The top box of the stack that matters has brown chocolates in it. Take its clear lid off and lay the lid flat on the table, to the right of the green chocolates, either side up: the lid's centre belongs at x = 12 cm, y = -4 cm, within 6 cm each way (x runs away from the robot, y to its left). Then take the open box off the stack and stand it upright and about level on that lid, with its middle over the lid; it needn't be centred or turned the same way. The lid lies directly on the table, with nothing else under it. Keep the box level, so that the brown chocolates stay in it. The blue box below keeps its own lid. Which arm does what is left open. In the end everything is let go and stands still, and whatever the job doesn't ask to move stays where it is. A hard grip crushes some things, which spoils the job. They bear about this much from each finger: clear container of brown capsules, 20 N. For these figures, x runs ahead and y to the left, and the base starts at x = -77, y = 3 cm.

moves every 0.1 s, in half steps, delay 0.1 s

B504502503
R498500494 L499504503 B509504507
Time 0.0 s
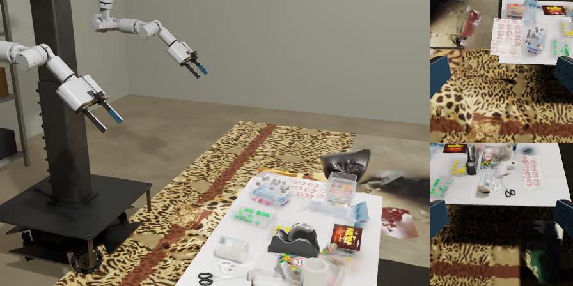C520 R417620621568570478469500405094e297563659 L486618813569568474467497406094e368563862 E500554

R500500494 L499502503 B514506510
R501500496 B517507511
R499500496 B518508512
R499500496 B518508513
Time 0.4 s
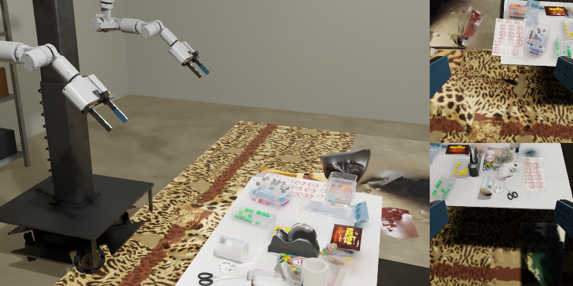C520 R423620623569569479470500404094e301563658 L489618816569568475469497405094e369563862 E500554

B518508513
B518507513
B518507513
B517507513
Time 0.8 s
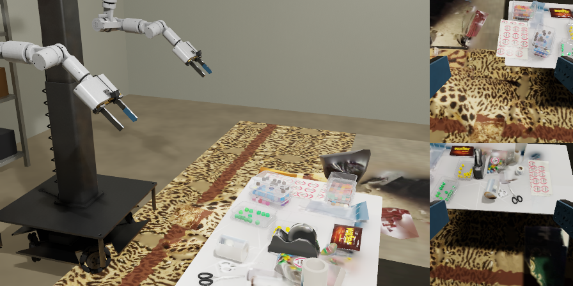C520 R431620625569570480473500404094e309563658 L492618820570568477471497404094e372563863 E500554

B517508514
B517508514
B518508514
B518508513
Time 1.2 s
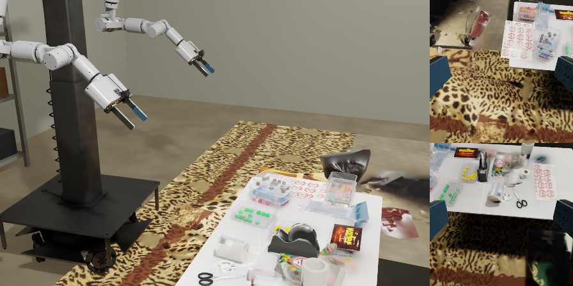C520 R439620628570570482475500403094e316563658 L495618824570568479474497404094e374563864 E500554

B518508513
B518508513
B518508513
B518508513
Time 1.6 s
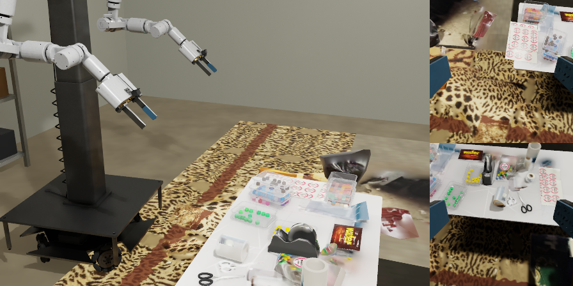C520 R447620631570570484478500403094e324563658 L499618828571568480476497403094e377563866 E500554

B518507514
B518507514
B518507514
B517508513
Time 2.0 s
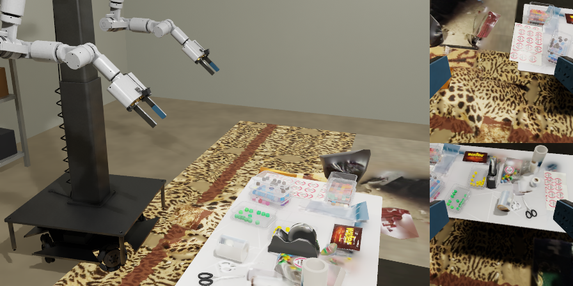C520 R456620634570570486480500402094e331563658 L502618833571568482478497402094e379563867 E500554

B517508513
B517508513
B518508513
B518508514
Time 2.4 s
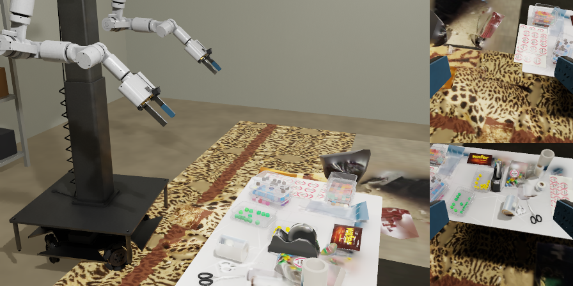C520 R464620638571570487483500402094e339563658 L505618837572568484481497402094e381563869 E500554

B518508514
B518507513
B518507513
B518507513
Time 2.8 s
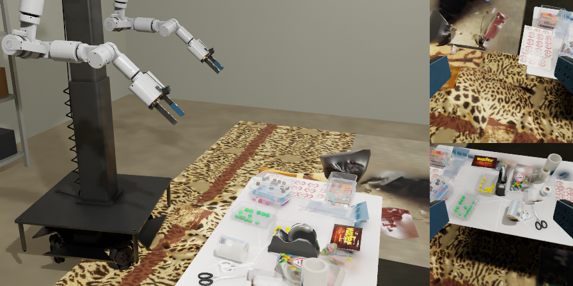C520 R472620641571570489485500401094e346563658 L508618842572568486483497401094e383563870 E500554

B518508513
B518508513
B518508514
B518508514
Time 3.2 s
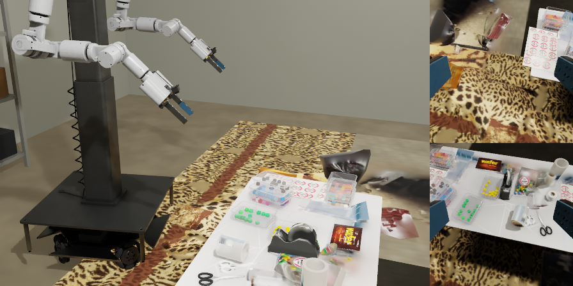C520 R479620645571570491488500401094e354563659 L511618847572568488486497401094e386563872 E500554

B518507514
B518507513
B518507513
B518508513
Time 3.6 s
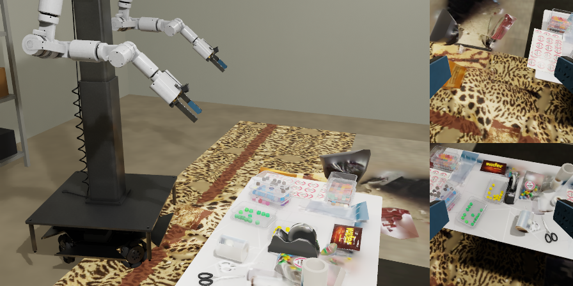C520 R487620649571570493490500400094e361563660 L514618851573568489488497401094e388563873 E500554

B518508513
B518508514
B518508514
B518507514
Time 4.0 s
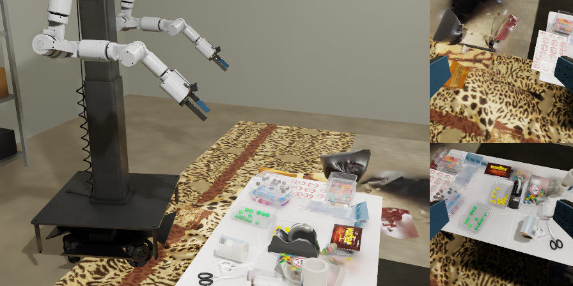C520 R495620653572570495493500400094e369563661 L516618856573568491491497400094e390563875 E500554

B518507513
B518507513
B518508513
B518508513
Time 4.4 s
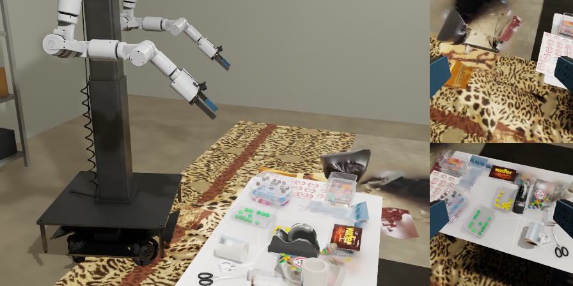C520 R503620658572570496495500400094e376563662 L519618861573568493493497400094e392563877 E500554

B518508513
B518507513
B518507513
B517507513
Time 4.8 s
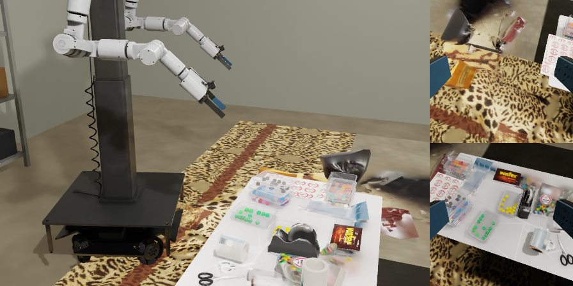C520 R510620662572570498498500400094e384563664 L521618866573568495496497400094e394563878 E500554

B517508514
B518508513
B518508513
B518507514
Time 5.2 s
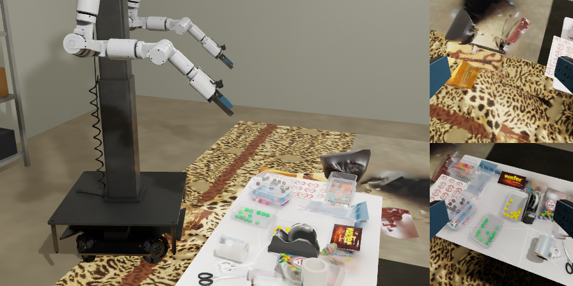C520 R517620667572570500500500400094e391563665 L523618871573568497498497400094e396563880 E500554

B518507514
B518507514
B518507513
B518508513
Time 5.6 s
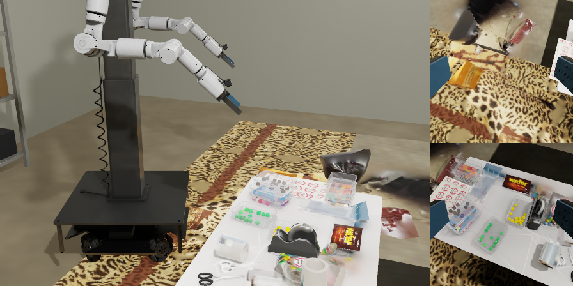C520 R525620672572570502503500400094e398563667 L525618876573568499501497400094e398563882 E500554

B518508513
B518508513
B518507513
B518507513
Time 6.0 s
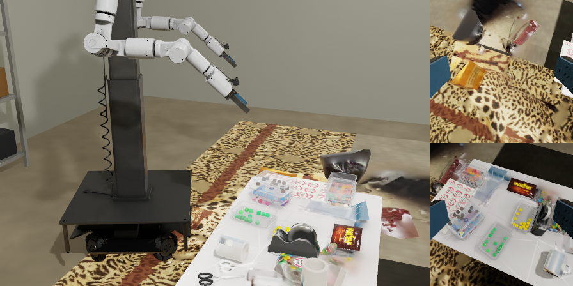C520 R532620677572570504505500400094e406563669 L527618881573568500503497400094e400563884 E500554

B518507513
B518507514
B518508514
B518508514
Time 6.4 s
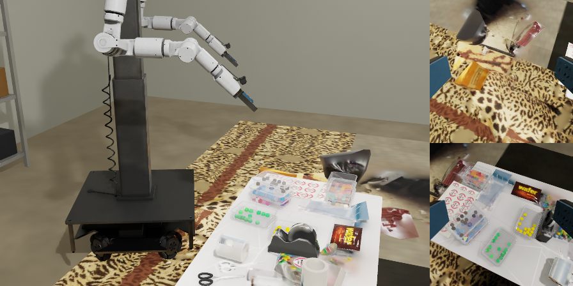C520 R539620683572570505508500400094e413563671 L529618886573568502506497400094e402563886 E500554

B518508514
B518507513
B518507513
B518507513
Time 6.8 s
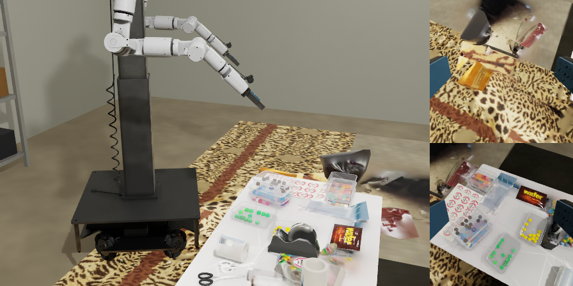C520 R546620688571570507510500401094e420563674 L531618892573568504508497400094e403563888 E500554

B518507513
B518507514
B518507513
B518507513
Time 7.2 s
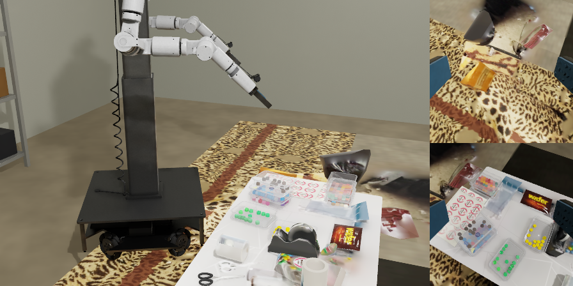C520 R552620694571570509513500401094e427563676 L533618897573568506511497401094e405563890 E500554

B518508513
B518508513
B518508514
B518507514
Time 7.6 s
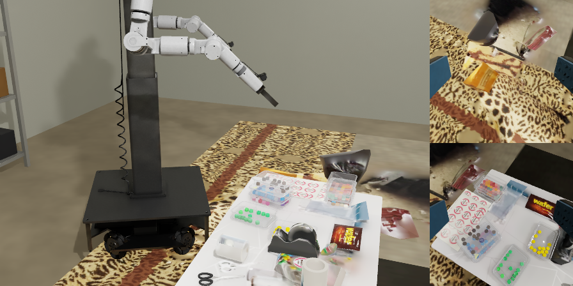C520 R559620700571570511515500401094e434563679 L534618902573568508513497401094e407563892 E500554

B518507513
B518507513
B514505510
B509503506
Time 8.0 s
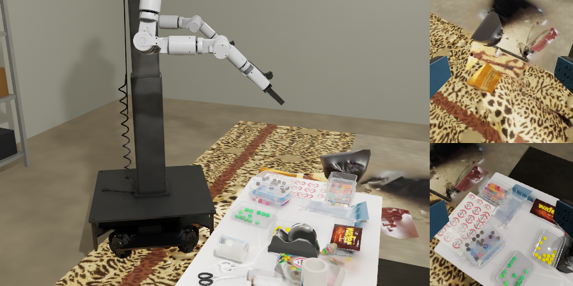C520 R565620706571570513518500402094e440563682 L535618908573568510516497401094e408563894 E500554

B505502503
hold
hold
hold
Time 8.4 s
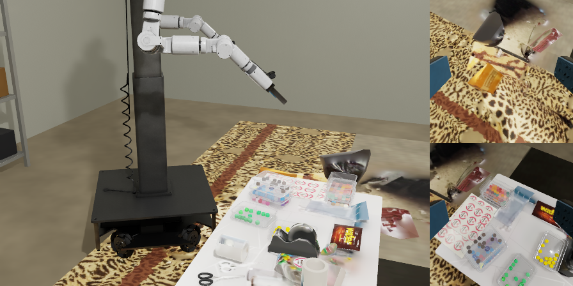C520 R567620707571570513518500402094e443563683 L536618909573568510516497401094e409564895 E500554

hold
R500514500e500514500 L500514500e500514500
R500528500e500528500 L500528500e500528500
R500538500e500536500 L500538500e500536500
R500536500e500536500 L500536500e500536500
R500536500e500536500 L500536500e500536500
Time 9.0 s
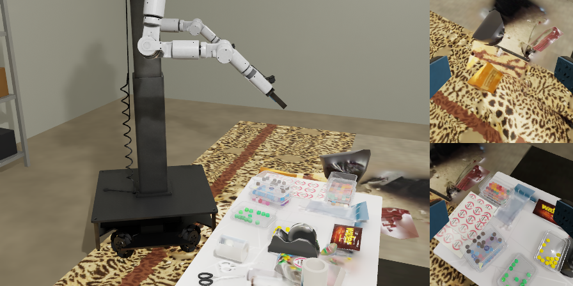C520 R567626707570570513518500402094e443568683 L536623909573568510516497401094e409568895 E500554

R500536500e500536500 L500536500e500536500
R500536500e500536500 L500536500e500536500
R500536500e500536500 L500536500e500536500
R500536500e500536500 L500536500e500536500
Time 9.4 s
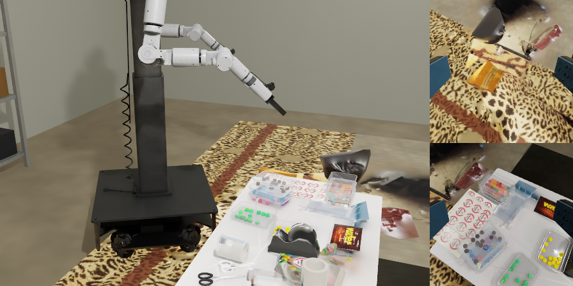C520 R567633707570570513518500402094e443575683 L536630909573568510516497401094e409575895 E500554

R500536500e500536500 L500536500e500536500
R500538500e500536500 L500538500e500536500
R500536500e500538500 L500536500e500538500
R500536500e500538500 L500536500e500538500
